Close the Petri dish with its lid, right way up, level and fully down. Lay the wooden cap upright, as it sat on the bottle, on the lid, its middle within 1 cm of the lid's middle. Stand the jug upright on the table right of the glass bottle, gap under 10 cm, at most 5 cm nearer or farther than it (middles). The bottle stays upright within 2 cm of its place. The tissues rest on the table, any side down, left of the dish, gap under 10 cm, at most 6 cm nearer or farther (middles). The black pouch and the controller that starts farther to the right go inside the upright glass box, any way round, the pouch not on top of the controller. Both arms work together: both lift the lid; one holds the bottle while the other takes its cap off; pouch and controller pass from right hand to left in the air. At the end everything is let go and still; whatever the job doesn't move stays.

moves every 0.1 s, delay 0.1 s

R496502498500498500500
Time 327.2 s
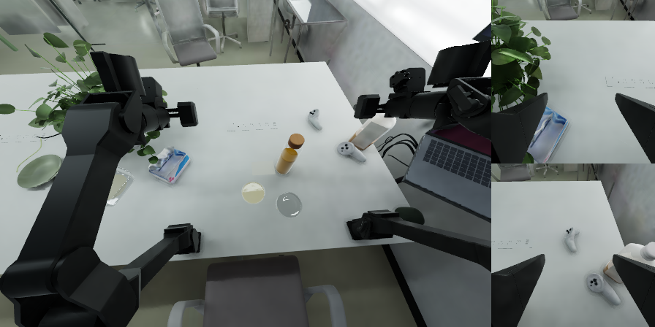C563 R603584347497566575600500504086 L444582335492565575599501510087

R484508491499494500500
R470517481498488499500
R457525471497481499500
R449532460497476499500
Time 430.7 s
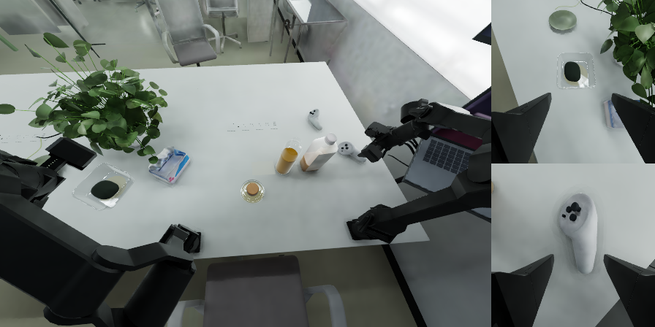C563 R632637336486598515577501563063 L390582280445579529542496590078

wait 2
L501501502500501500500
L503501507501503501500
L505502514501506502500
L508502522502509503500
L512502528503512504500
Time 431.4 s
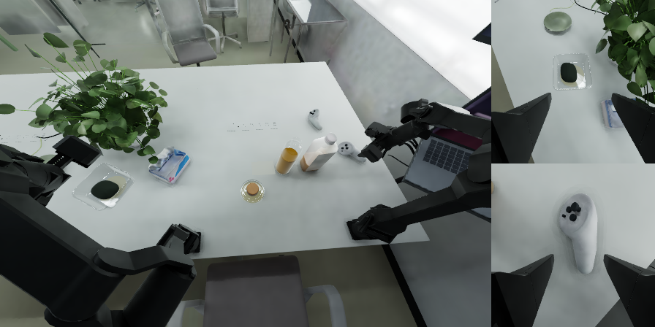C563 R632637336486598515577501563063 L392583284446577533548496588078

L516503534505515504500
L522504539506518504500
L529504543507520505500
L536503545508522505500
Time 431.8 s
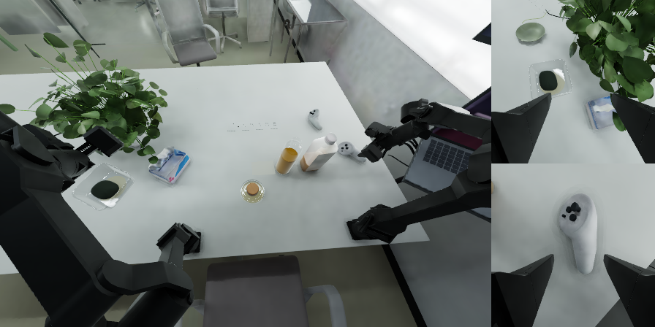C563 R632637336486598515577501563063 L399584298450572549566494575078

L544505545508525505500
L552505544509526505500
L560505540510527504500
L567505535511529503500
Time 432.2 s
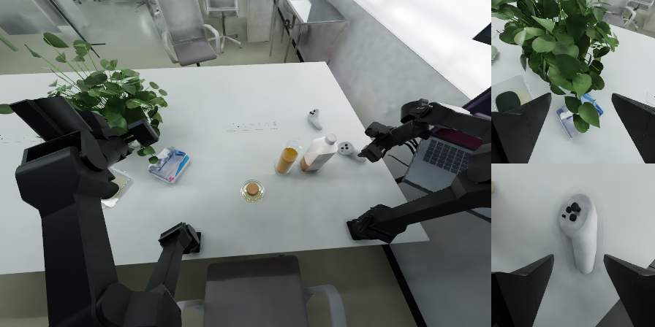C563 R632637336486598515577501563063 L418587316467561572588492547078

L574505528512530503500
L579504520512531502500
L584504511512532501500
L585505501513532500500
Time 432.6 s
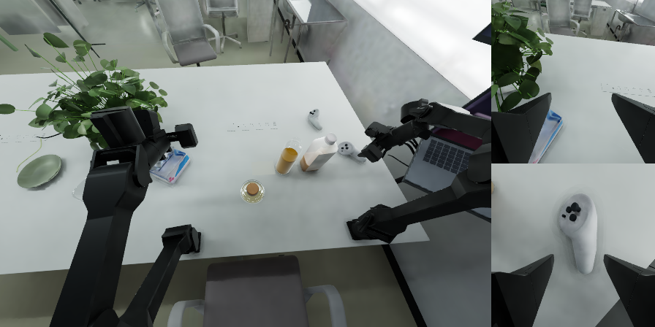C563 R632637336486598515577501563063 L448589326499548588599490506078

L586505490513533498500
L583505479512532497500
L580505469512532496500
L575505460512532496500
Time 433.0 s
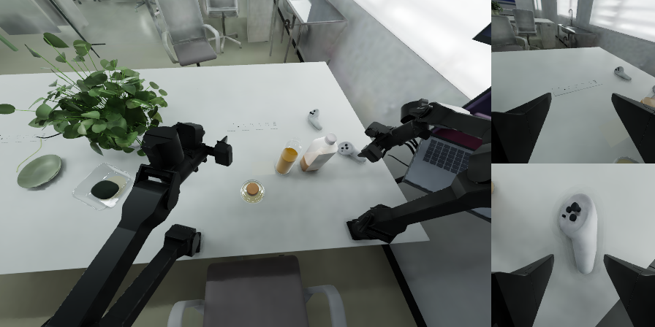C563 R632637336486598515577501563063 L482591320541531586591490460078

L566505454511530495500
L560505447510530494500
L550506444509528493500
L542505441508527493500
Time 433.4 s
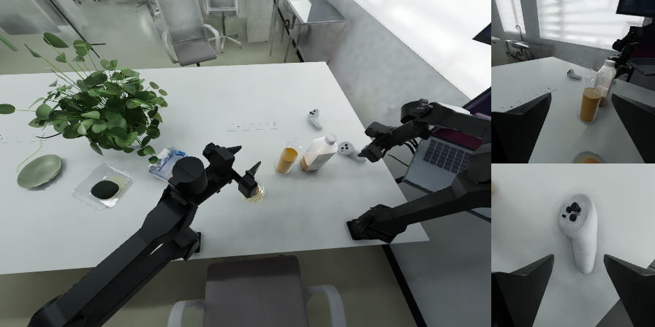C563 R632637336486598515577501563063 L508593301575515564566493425078

L533505441507526493500
L525504443506524493500
L518504446505522493500
L512503451505519494500
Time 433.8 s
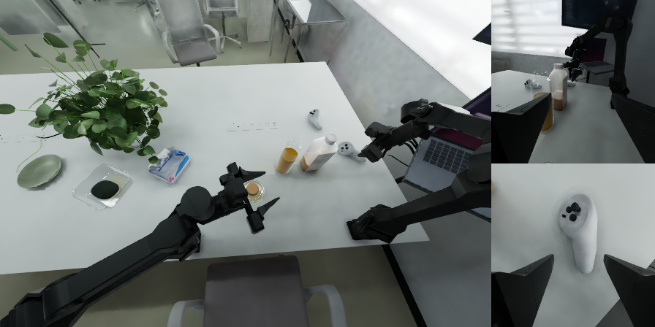C563 R632637336486598515577501563063 L520595278594502535535496406078

L507503458504517494500
L504503464503514495500
L502503471502511496500
L501502479502508497500
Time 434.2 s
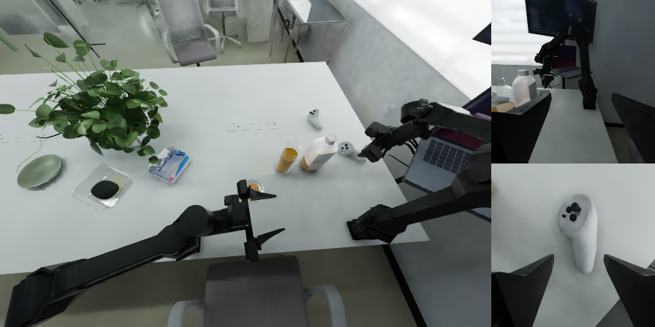C563 R632637336486598515577501563063 L523596262599494513513499401078

L499501489501505498500
L499499495
hold
hold
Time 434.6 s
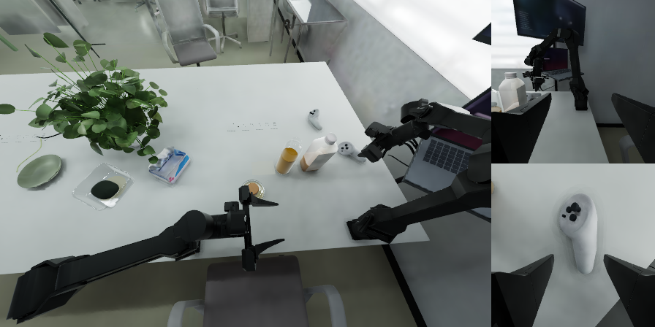C563 R632637336486598515577501563063 L523597258599491507507500400078

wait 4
R500504505500497500500
R500508509500494500500
R501510511500492499500
R501510511500492499500
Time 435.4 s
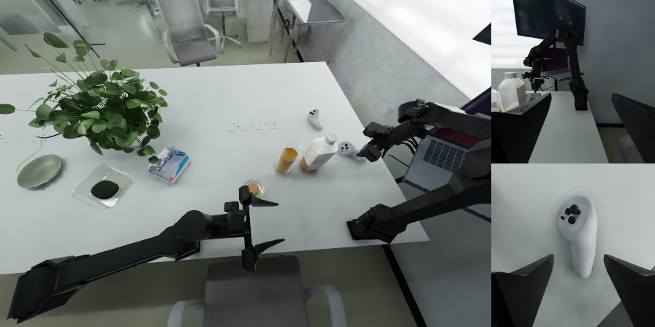C563 R632639338485598514574501567063 L523597258599491507507500400078

R500508508500494500500
R501510503
R500512500
R500515500
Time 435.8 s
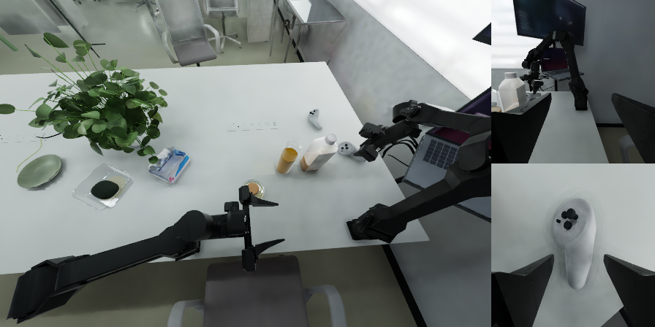C563 R632642340485598514569501572063 L523597258599491507507500400078

R500513500
R501512500
R500512500
R500508500500500500460
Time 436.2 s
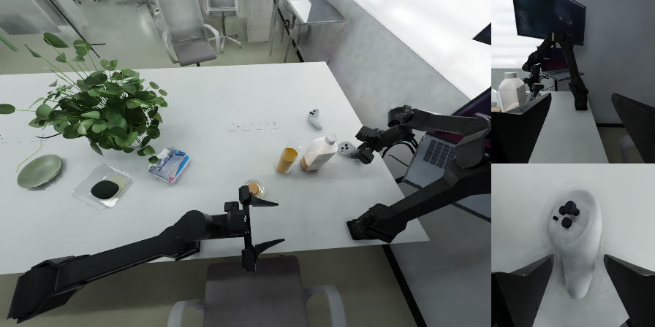C563 R632648340485598514569501572063 L523597258599491507507500400078

R500503500500500500460
R501500500500501500460
R501500499500501500465
R500500499500500500465
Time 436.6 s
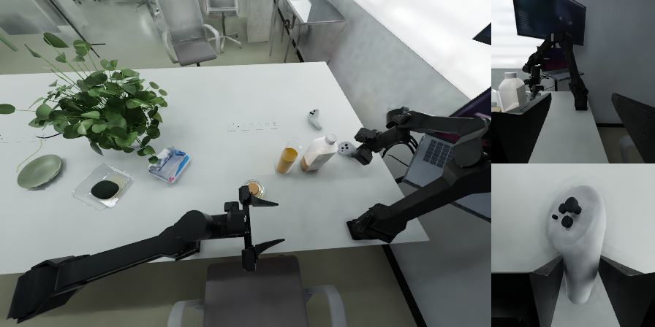C563 R632649340485598514569501572036 L523597258599491507507500400078

R500501499500500500465
R499480496
R498460493
R489450495505500499490
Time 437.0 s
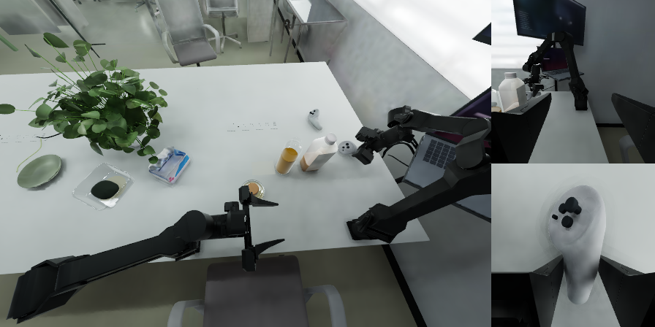C563 R631645340485598514569501572036 L523597258599491507507500400078

R481452496509501498490
R471454502515502498490
R466454504518503500490
R463453503520503501490
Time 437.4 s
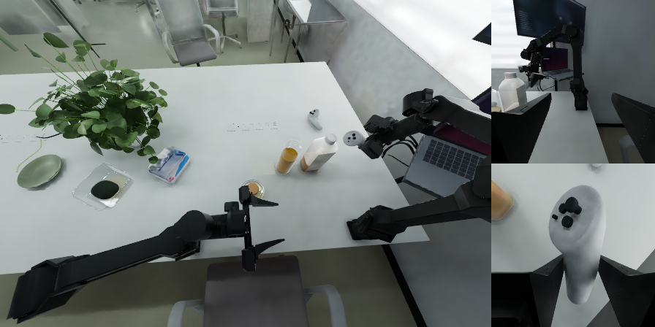C563 R623625339487595528571489570036 L523597258599491507507500400078

R462453500520502503490
R463455494520501505490
R464456490520501506490
R465458486519500508490
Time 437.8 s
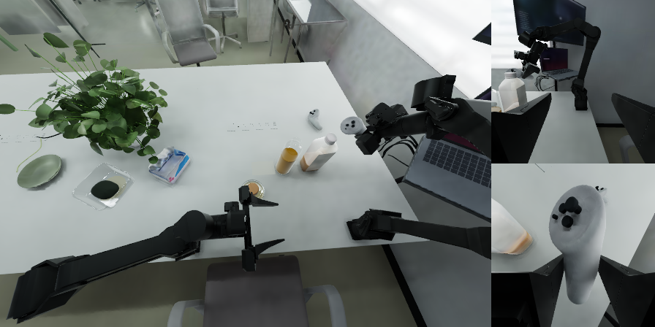C563 R608607339485583553573473563036 L523597258599491507507500400078

R465459483518499509490
R469460479517498510490
R470462476517498511490
R474464474516497513490
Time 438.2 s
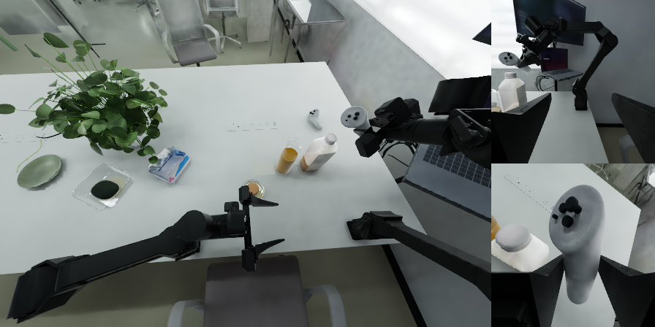C563 R595591332475566571576468556036 L523597257599491507507500400078

R475466472515496514490
R478469470514495514490
R479470468514495514490
R489482481509497509490
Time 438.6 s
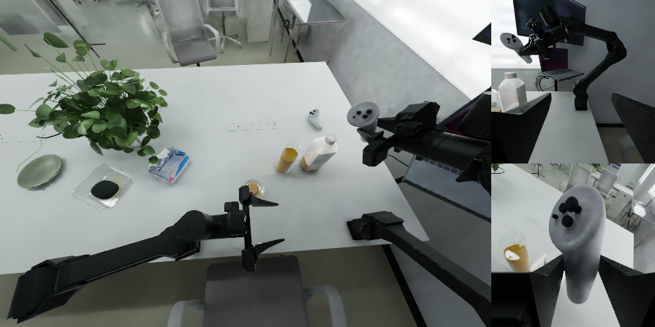C563 R585577320461544581579471554036 L523597257599491507507500400078

R496493494503499503490
hold
hold
hold
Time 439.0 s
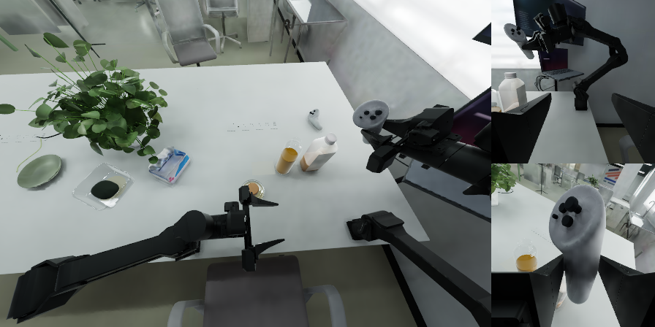C563 R583573317457536583580473553036 L523597257599491507507500400078

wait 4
R498500500500499500490
R490501499501496502490
R479503498502492504490
R468506495503487506490
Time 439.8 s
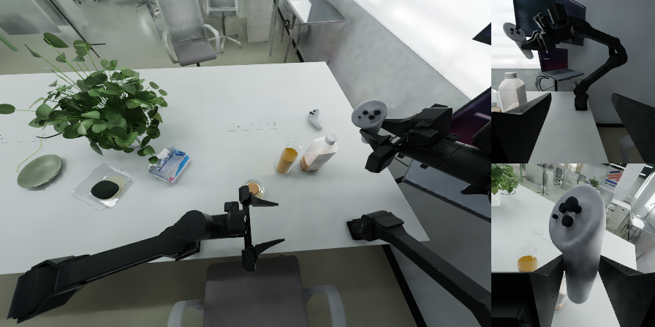C563 R581573317454535582578473556036 L523596257599491507507500400078

R459507490504484508490
R452508484503481510490
R448508475503478511490
R448510468502476512490
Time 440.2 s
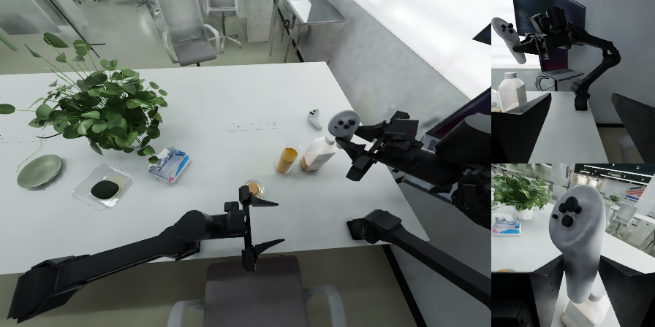C563 R563577312433526569566479572036 L523596257599491507507500400078

R449511458501474513490
R453511450499473513490
R459511444499473513490
R468511441498474512490
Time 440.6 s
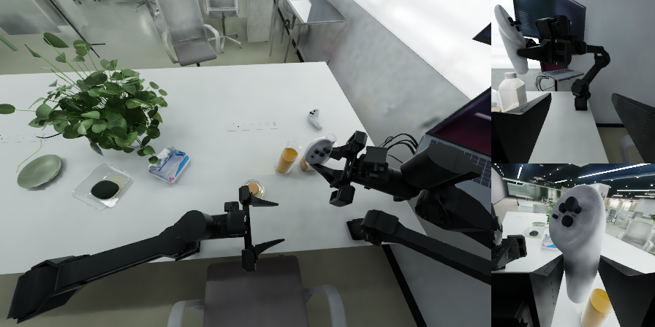C563 R543581295409511541539488591036 L523596257599491507507500400078

R477511441496475512490
R485510443495477510490
R491509449496480508490
R496507457497483507490
